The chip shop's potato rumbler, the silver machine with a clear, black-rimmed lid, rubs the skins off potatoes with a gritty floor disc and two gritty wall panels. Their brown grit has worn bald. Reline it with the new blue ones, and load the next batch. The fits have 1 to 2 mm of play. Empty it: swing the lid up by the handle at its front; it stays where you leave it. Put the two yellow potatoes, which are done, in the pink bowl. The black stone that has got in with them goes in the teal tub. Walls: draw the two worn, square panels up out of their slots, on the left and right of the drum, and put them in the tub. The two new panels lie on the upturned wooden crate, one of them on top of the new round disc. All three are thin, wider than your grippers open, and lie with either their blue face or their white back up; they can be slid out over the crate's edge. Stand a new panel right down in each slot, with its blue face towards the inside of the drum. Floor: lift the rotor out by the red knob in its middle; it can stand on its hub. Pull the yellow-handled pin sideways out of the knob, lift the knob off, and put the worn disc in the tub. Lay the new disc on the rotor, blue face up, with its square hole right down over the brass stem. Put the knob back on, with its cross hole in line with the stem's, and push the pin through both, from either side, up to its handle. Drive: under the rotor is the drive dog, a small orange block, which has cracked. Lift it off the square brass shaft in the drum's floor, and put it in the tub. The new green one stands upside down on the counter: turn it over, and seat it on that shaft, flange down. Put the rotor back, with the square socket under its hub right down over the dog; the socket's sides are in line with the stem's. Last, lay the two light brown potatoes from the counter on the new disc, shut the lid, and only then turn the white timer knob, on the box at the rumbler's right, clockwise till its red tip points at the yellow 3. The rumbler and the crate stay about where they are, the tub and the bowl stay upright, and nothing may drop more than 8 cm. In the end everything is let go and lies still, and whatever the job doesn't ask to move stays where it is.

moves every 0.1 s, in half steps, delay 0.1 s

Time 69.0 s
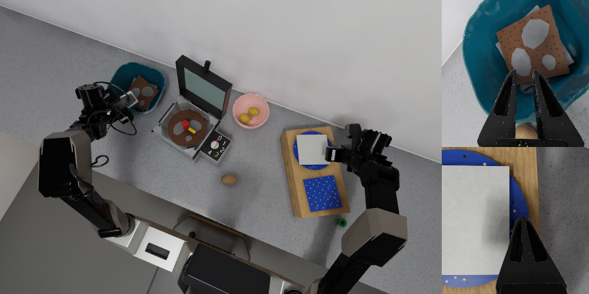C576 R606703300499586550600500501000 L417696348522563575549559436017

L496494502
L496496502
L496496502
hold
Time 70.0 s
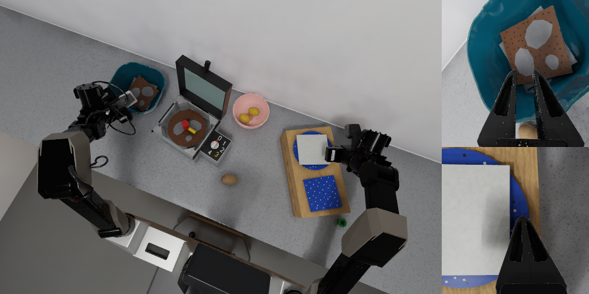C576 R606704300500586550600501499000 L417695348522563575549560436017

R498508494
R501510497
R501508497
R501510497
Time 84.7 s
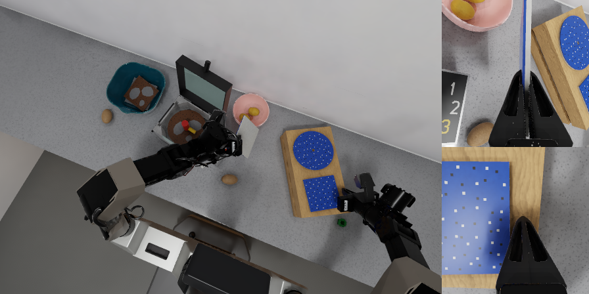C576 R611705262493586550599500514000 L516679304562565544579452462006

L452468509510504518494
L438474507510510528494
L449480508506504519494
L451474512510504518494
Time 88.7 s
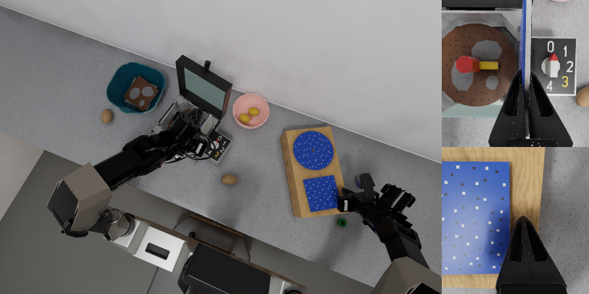C576 R611705262493586550599500514000 L486680308534579551583500445006

L499504498
L499504498
L499504498
L500524500
L500544500
L499556498
L497558499
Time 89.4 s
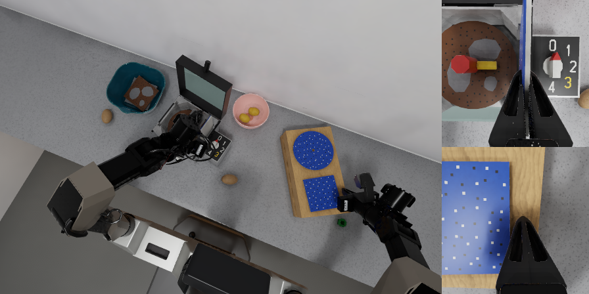C576 R611705262493586550599500514000 L486686308534579551583500445006

L497562499
L498562501
L500558500
L499552498
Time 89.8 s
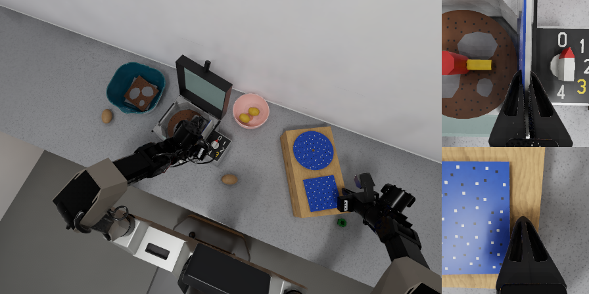C576 R611705262493586550599500514000 L486697308534579552583500445006

L499532498
L497514499
L500502500500500500520
L500500500500500500520
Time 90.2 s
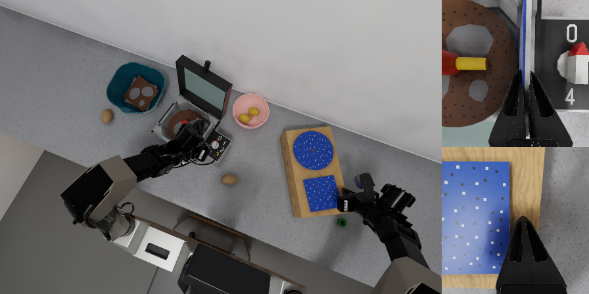C576 R611705262493586550599500514000 L486702308533579551583501445011

L500500500500500500514
hold
hold
hold
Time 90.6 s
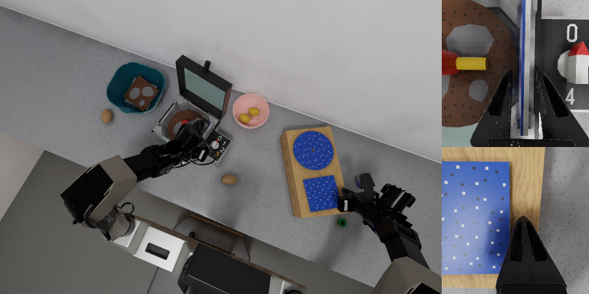C576 R611705262493586550599500514000 L486702308533579551583501445024

hold
L495476493
L493452488
L495438489
L497436493
L500460494
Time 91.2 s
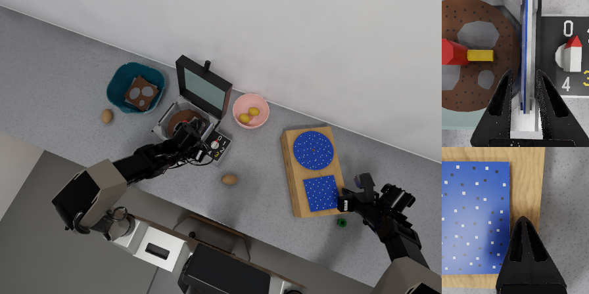C576 R611705262493586550599500514000 L483694306532580550583501445024

L504480498
L504494498
hold
hold
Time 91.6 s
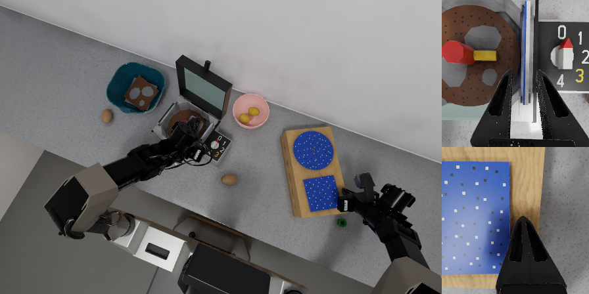C576 R611705262493586550599500514000 L483691306533579551583501445024

L504498498
hold
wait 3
R498506501500498500500
R496512502
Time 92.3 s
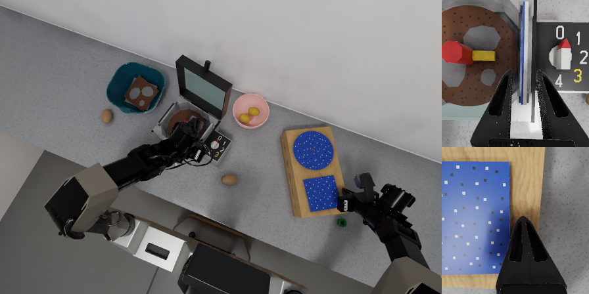C576 R611705262493586550599500514000 L484691305534579551583501445024

R496512502
R498514501
R498516501
R498514501
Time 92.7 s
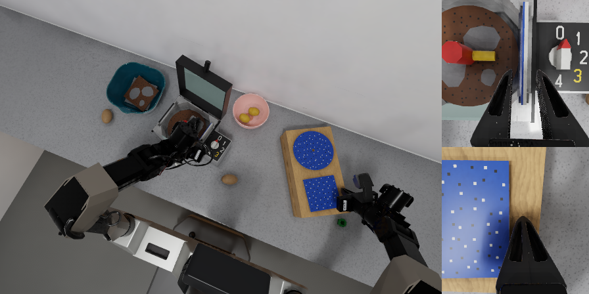C576 R611707262493586551599500514000 L484691305534579551583501445024

R497516499
R498516501
R497518497
R500500500500500500500
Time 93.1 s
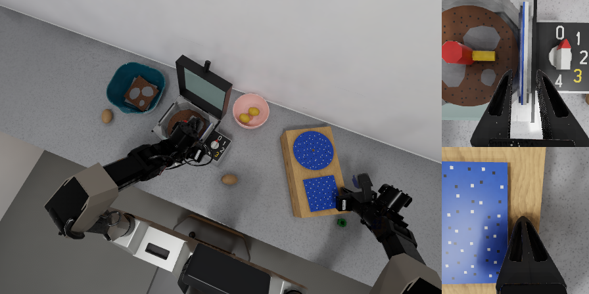C576 R611708263493585552599499514000 L484691305534579551583501445024

hold
hold
hold
R483502496
R467502494
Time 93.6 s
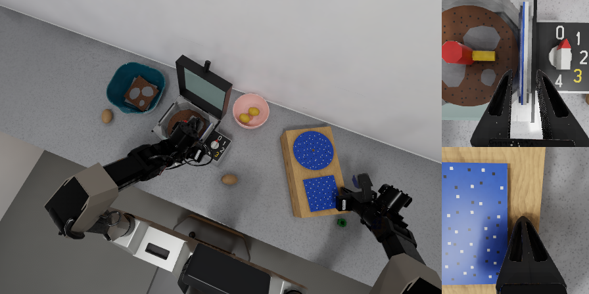C576 R611708263494585552599498514000 L484691305534579551583501445024

R456502494
R454502493
R456502492
R456502492
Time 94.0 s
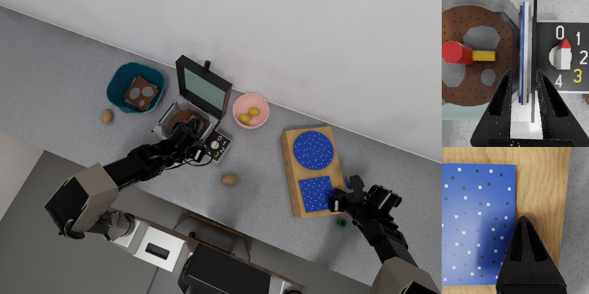C576 R603708262494585552599498514000 L484691305534579551583501445024

R456502492
R454502493
R458502494
R465502493
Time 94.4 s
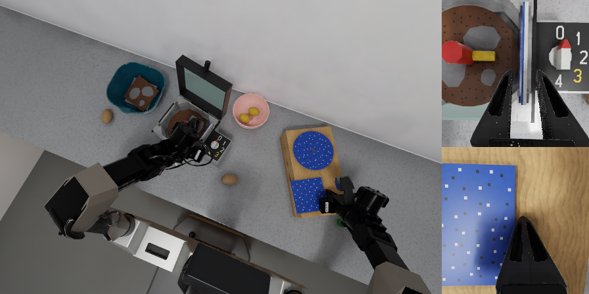C576 R595708261494585552599499514000 L484691305534579551583501445024

R481488497
R495472498
R505456502
R511446506
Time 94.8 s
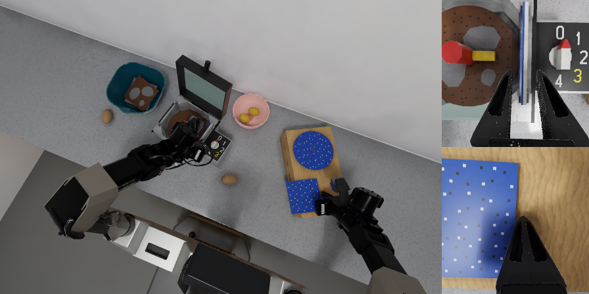C576 R593704259493586550599500515000 L484691305534579551583501445024

R509464507
R504484505
R501496502
hold
